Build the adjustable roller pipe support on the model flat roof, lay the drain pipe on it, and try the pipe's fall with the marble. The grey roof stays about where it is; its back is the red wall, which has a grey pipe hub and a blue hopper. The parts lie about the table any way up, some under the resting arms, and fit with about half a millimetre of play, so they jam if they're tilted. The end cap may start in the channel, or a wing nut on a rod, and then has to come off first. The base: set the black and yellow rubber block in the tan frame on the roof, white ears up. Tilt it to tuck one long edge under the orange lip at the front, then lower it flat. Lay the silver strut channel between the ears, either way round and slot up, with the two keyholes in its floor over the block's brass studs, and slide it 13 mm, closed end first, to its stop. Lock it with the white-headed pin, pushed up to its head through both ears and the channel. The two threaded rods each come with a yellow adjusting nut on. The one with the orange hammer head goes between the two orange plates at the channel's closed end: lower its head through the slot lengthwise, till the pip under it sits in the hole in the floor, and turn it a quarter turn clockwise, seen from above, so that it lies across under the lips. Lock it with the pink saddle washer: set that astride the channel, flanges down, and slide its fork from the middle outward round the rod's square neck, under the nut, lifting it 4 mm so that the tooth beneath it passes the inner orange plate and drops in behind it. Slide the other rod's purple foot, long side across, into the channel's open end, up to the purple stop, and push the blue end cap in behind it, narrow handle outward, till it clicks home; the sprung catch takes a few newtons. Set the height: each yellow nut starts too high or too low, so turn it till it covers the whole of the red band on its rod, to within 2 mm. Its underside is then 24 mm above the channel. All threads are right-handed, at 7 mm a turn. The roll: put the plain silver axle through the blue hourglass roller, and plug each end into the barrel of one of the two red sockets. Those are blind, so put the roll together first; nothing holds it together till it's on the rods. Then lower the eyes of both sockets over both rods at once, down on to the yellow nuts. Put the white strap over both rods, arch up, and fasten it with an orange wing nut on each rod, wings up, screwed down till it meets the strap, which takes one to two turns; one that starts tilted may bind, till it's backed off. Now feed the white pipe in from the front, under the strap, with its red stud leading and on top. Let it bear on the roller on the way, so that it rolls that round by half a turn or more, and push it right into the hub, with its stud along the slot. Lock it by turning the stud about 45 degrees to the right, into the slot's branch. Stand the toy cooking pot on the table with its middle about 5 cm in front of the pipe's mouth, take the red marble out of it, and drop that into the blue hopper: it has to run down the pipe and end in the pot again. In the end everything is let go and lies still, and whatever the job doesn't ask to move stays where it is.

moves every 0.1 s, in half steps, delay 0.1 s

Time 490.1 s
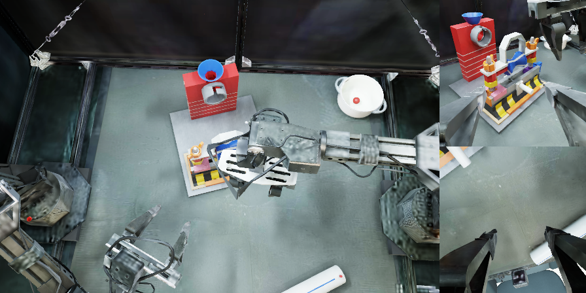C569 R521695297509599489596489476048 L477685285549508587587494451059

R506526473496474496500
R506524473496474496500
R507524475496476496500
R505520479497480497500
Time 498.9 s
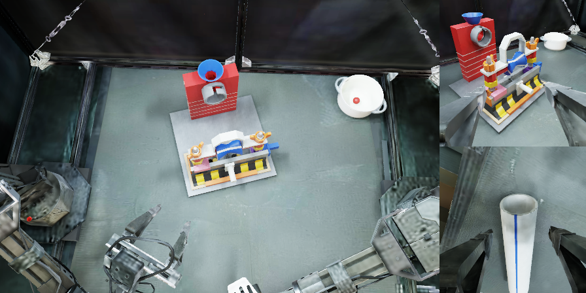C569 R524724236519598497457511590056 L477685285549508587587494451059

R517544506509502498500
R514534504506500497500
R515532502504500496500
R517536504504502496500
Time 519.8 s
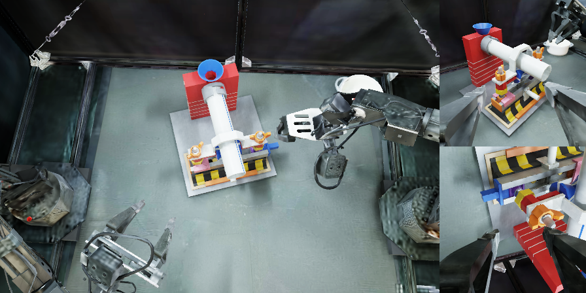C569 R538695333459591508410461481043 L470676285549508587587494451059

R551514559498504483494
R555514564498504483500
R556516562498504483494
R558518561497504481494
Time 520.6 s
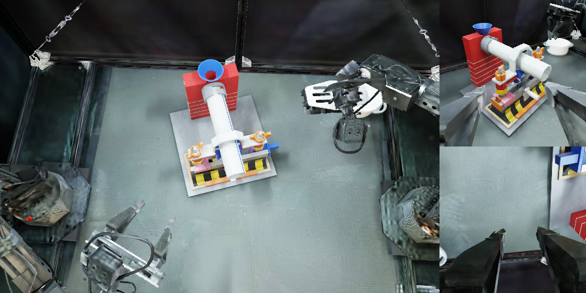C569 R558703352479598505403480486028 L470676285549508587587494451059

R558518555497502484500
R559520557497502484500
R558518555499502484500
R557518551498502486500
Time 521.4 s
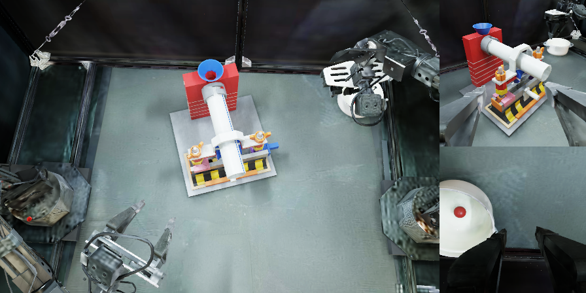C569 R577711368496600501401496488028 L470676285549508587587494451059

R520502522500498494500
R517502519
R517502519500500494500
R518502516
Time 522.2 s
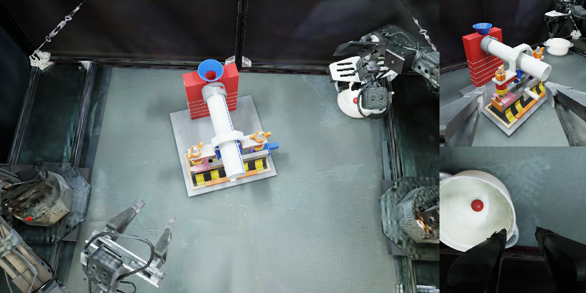C569 R582713371500600500401500488028 L470676285549508587587494451059

R509498513
R505498509
R502496509
R503494506
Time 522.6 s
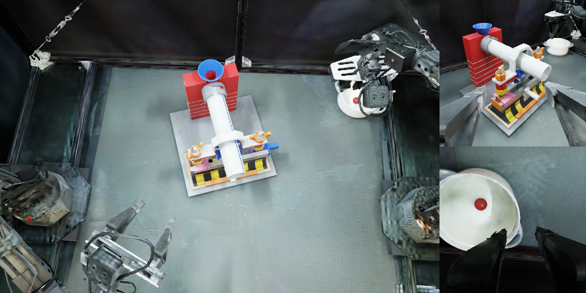C569 R583714372500600499401500488028 L470676285549508587587494451059

R502494509
R503496506
R503498503
hold
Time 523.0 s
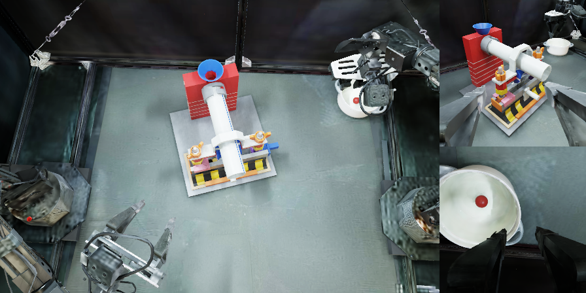C569 R583713373501600500401501487028 L470676285549508587587494451059

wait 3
R500514506500510500500
R497528511501518499500
R501538510501520499500
R501542501500514500500
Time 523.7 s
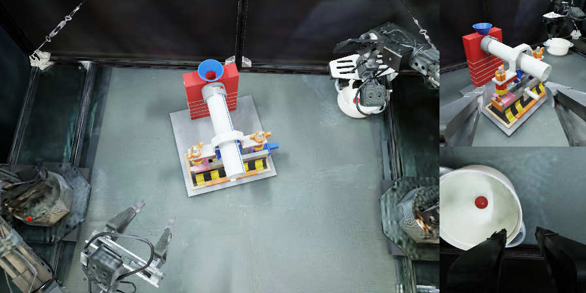C569 R583716375501600501400501495028 L470676285549508587587494451059

R504540496497512500500
R505530493496508498500
R505526493497506500500
R503524492
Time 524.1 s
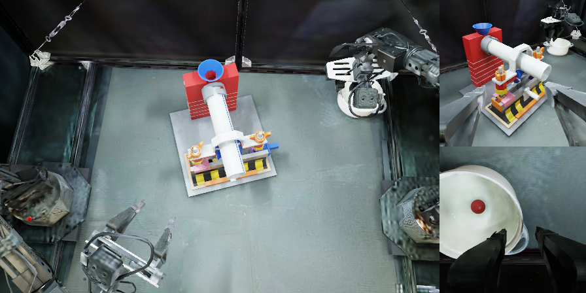C569 R583721375501600500400501498028 L470676285549508587587494451059

R502524490
R502522490
R503520492
R502520493
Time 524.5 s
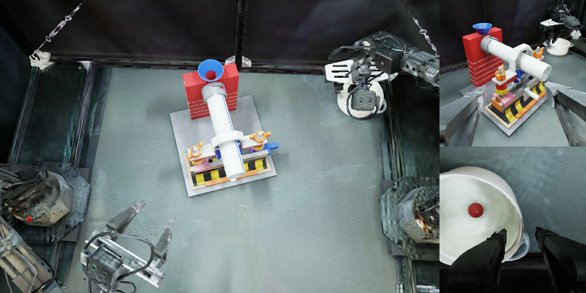C569 R583724376501600501400501499028 L470676285549508587587494451059

R502518493
R502516496
R502514493
R502510493
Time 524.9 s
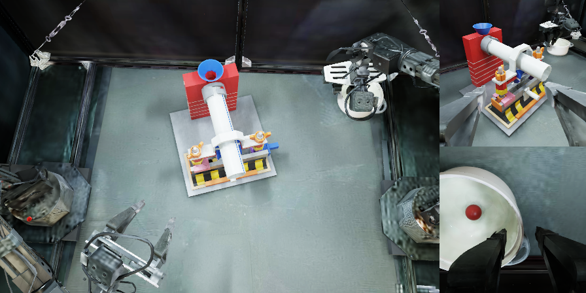C569 R583726376501600501400501499028 L470676285549508587587494451059

R502506493
R502506490
R502504493
R502502496
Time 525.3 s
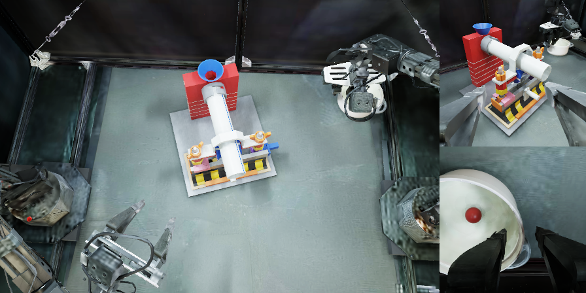C569 R583727375501600500400501500028 L470676285549508587587494451059

hold
hold
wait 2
R500500500500500500471
R500498500500500500471
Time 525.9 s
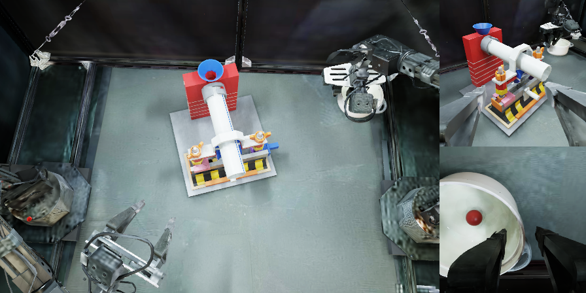C569 R583727375501600500400501500015 L470676285549508587587494451059

R501500499500500500485
hold
hold
hold
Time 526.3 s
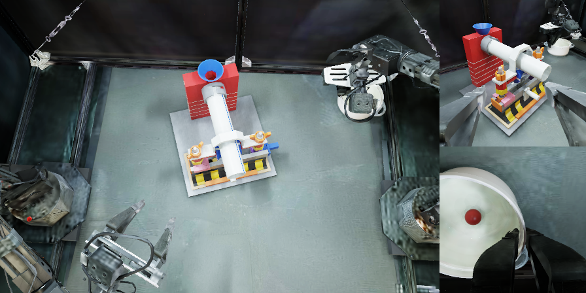C569 R583727375501600500400501500004 L470676285549508587587494451059

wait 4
R485474492501494501497 L505504479493508504500
R468450483503490500497 L512508457485516508500
R464442484504490502497 L515506448483520508500
R452452468501486501497 L511506450482520510500
R449464452500484500497 L507510451484520512500
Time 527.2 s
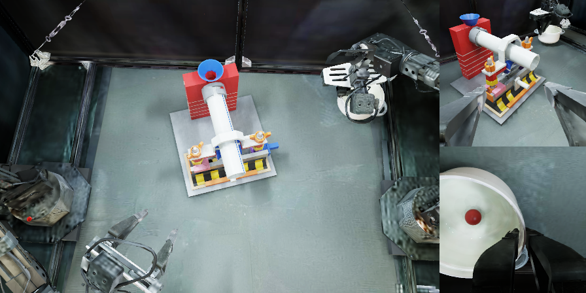C569 R580721371502600499400502495004 L472678278556517581583495444059

R452472447499484499497 L502508458485516511500
R448478442497482500497 L502508458485516511500
R448480439497482500497 L505506458485516511500
R445480439497482500497 L506504456485516508500
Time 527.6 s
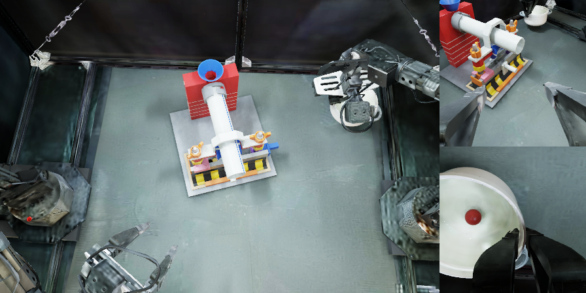C569 R572717361502600498401502486004 L472680272561527574578496437059

R444480435497482500497 L506500471491510505500
R444482432497480500497 L504498483494506503500
R443480431499478501497 L503498492
R457486450499484501497 L502496493
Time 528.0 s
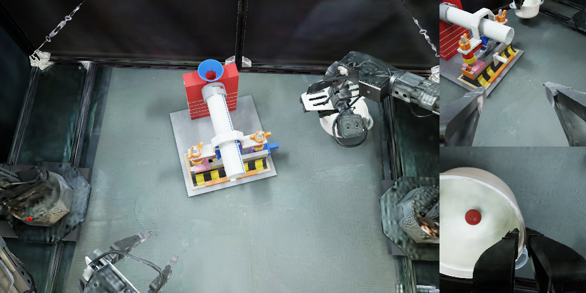C569 R564714352503600497403502476004 L473680269563531571575496434059

R460484450499484501497 L500496494
R458484441497482503497 L500496494
R448480431497476503497 L502496493
R460484447499482501497 L502498496
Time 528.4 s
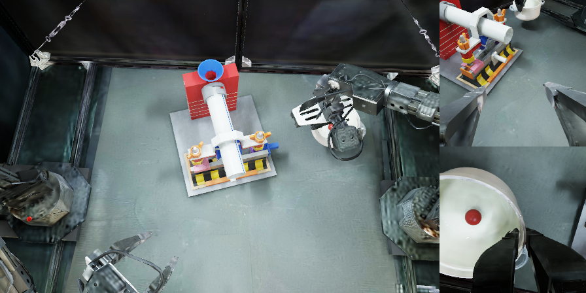C569 R557712341503600495407501464004 L473680268564532570575495434059

R460486447499480501497
R456484440498478504497
R447480429498472504497
R456482445500480506497
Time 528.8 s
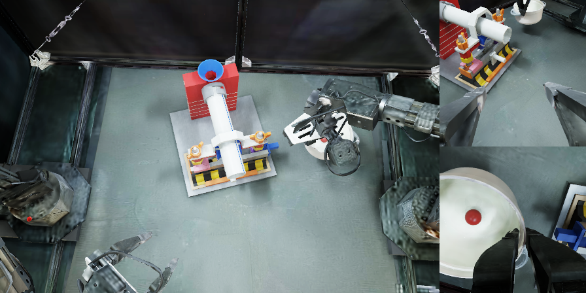C569 R551711330504600494412501453003 L473680268564532570575495434059

R456484448501482504497
R453486442501480504497
R446488428501478504497
R456490445501482504497
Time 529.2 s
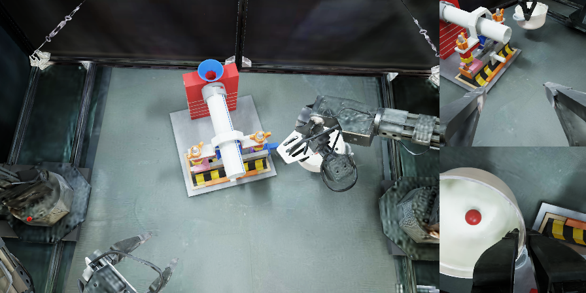C569 R545710320504600495417500443003 L473680268564532570575495434059

R459494446500484503497
R455498441500486503497
R446498425500482503497
R458500441501486501497
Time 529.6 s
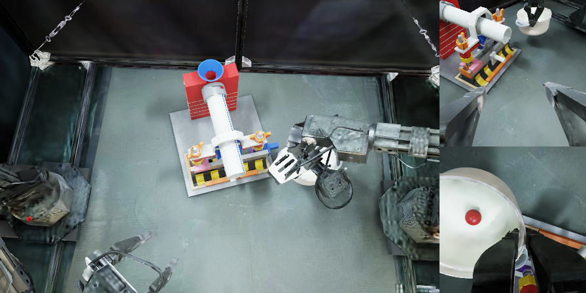C569 R540710311503600495423500436003 L473680268564532570575495434059

R456500443501488501497
R453502440501486501497
R447502427500484503497
R459502443500486503497
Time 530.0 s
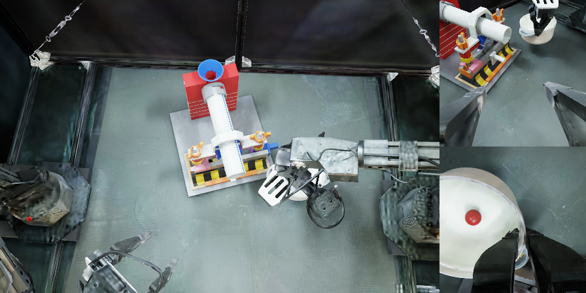C569 R534710301503600496428500431003 L473680268564532570575495434059

R455502444501486504497
R446504441501486504497
R437506430501482504497
R448504442501484504497
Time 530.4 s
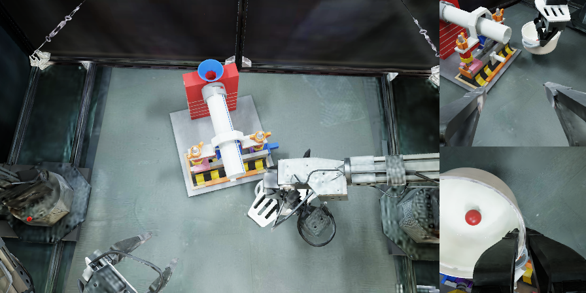C569 R528711293503600497433500426003 L473680268564532570575495434059

R440506457503484506497
R427510464503484506497
R417514465503482506497
R438510470503484506497
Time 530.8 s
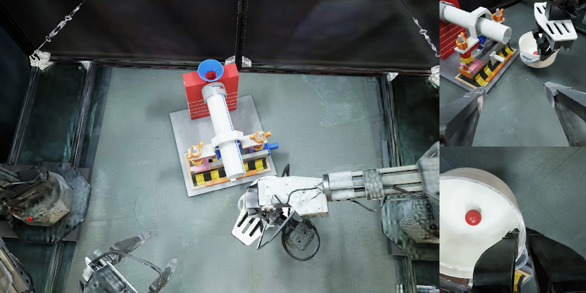C569 R516714286501600499440500420003 L473680268564532570575495434059

R449516479501486504497
R454522491501488504497
R456526494503488503497
R461518492503490503497
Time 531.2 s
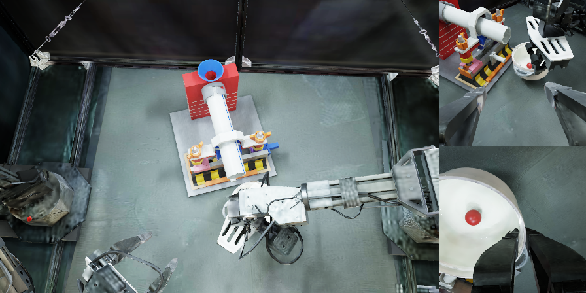C569 R510719284501600500445500416003 L473680268564532570575495434059

R465514491501490501497
R475504490500492503497
R482504492500494503497
R485504492
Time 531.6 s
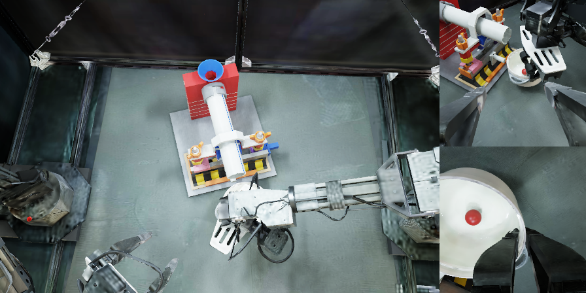C569 R507722284501600501448501415003 L473680268564532570575495434059

R485508492
R486508494
R487508495
R489510497500496500497
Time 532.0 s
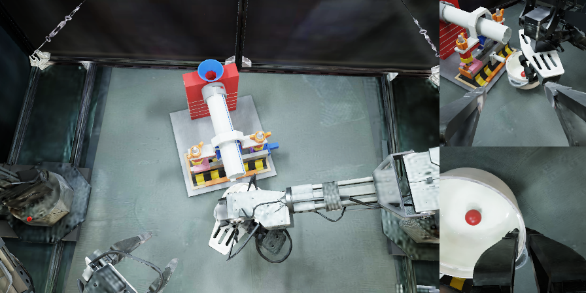C569 R506724284501600501448501415003 L473680268564532570575495434059

R490506492
R490498492
R489492494
R490492492
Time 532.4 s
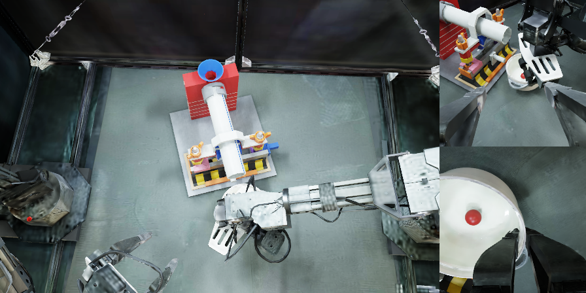C569 R506726284502600501449502414003 L473680268564532570575495434059

R489492494
R492494494
R494496497
R497498497
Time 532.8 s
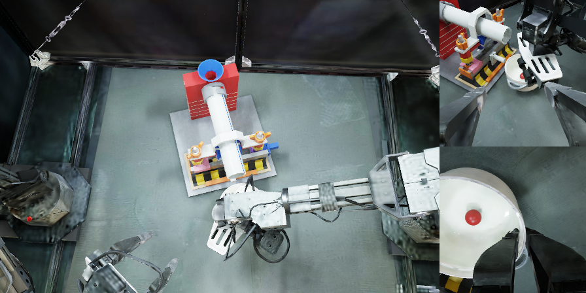C569 R505725284501600501449501414003 L473680268564532570575495434059

R499498496
R499500496
hold
hold
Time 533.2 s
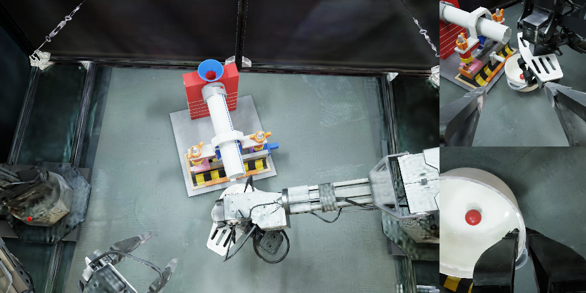C569 R505725284501600501449501414003 L473680268564532570575495434059

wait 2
R503506503500496500497
R506510503500494500497
R507512502500494500497
R507512502500494500497
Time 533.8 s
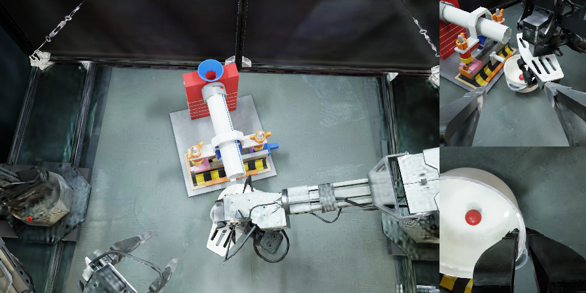C569 R504726284500600501452501412003 L473680268564532570575495434059

R504514502500494500497
R503512503
R504512502
R507508502
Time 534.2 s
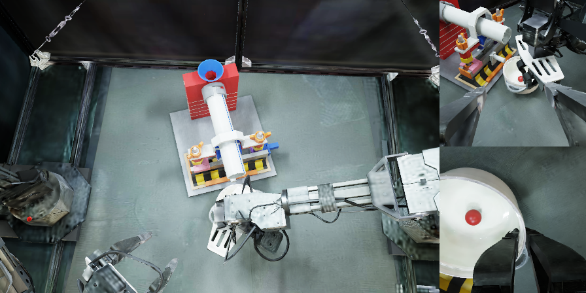C569 R504726284499600501455500411003 L473680268564532570575495434059

R506508500
R507508502
R507510502
R500500500500500500497
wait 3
R501500501500500500514
R499500501500500500513
R500500500500500500509
hold
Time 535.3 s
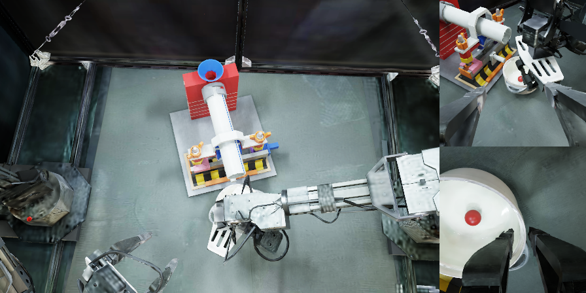C569 R504727284499600501455500411015 L473680268564532570575495434059

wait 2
R497448500500500503500
R494400503500500506500
R487392504500504508500
R484410503499508511500
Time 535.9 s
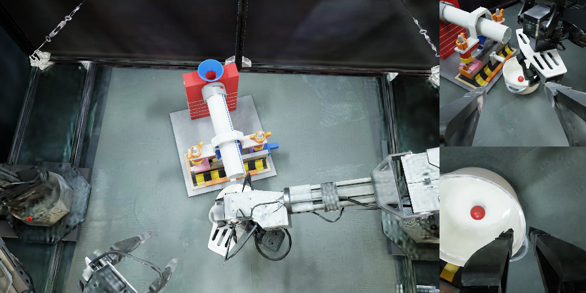C569 R504718284499600501455500411015 L473680268564532570575495434059

R494448514500520506506
R502470523500530503506
R508484530500538503508
R512492535500542503506
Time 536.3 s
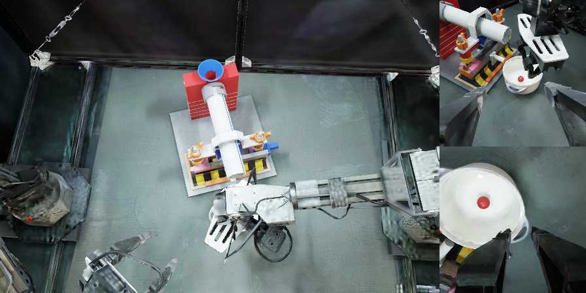C569 R505714286499600501442500419022 L473680268564532570575495434059

R518502535499542501508
R520506534499540501505
R516502523499530501500
R512496522500528503500
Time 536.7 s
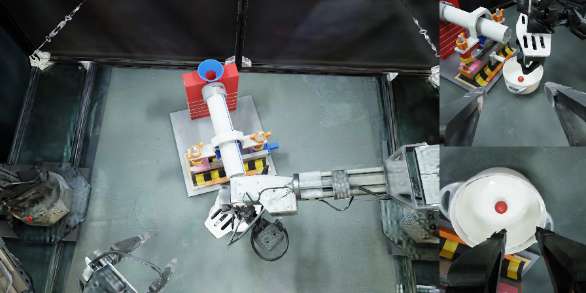C569 R508716291500600501425501434028 L473680268564532570575495434059

R510492520498528504500
R510490523498528504500
R505488517498518504500
R502492511500514503500
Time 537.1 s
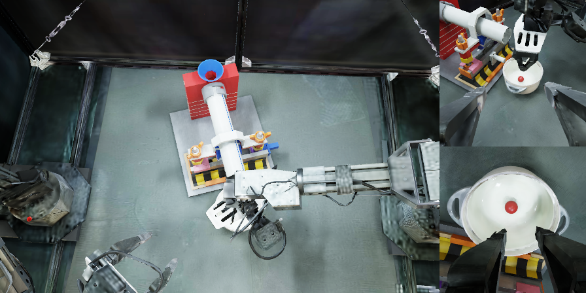C569 R510717294500600501416501445028 L473680268564532570575495434059

R504496507499512501500
R504500510500514500500
R504504510500514500500
R504504510500512500500
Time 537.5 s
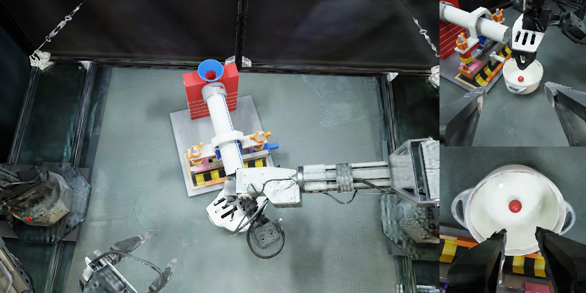C569 R510717295501600501413501451028 L473680268564532570575495434059

R502504509500508500500
R501502507
R500500506
R500500506
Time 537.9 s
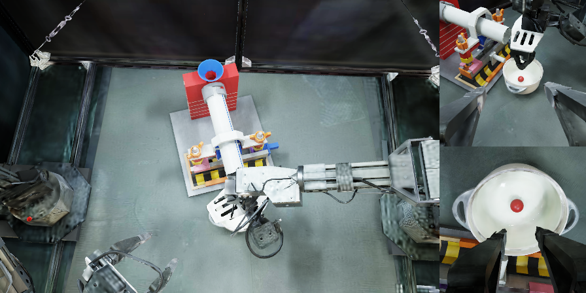C569 R510718295501600501412501452028 L473680268564532570575495434059

R500500506
hold
hold
hold
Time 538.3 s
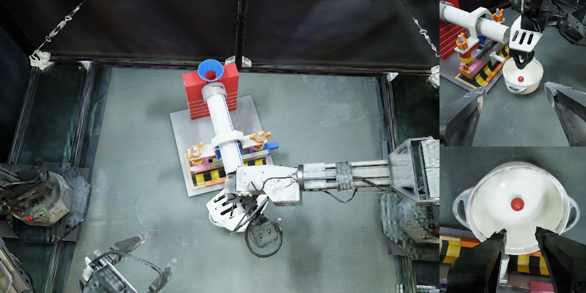C569 R510718296501600501412501453028 L473680268564532570575495434059

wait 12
R496524501
R493546501
R496544501
R500542500
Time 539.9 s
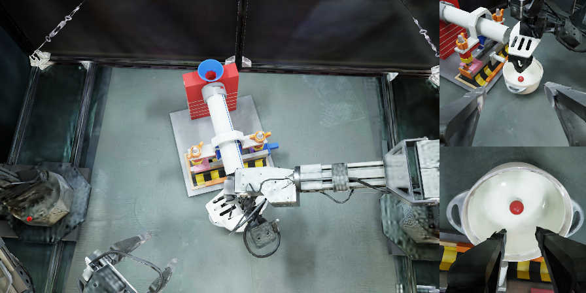C569 R509723296500600501411500454028 L473680268564532570575495434059

R503542500
R501540501
R503534500
R501528501
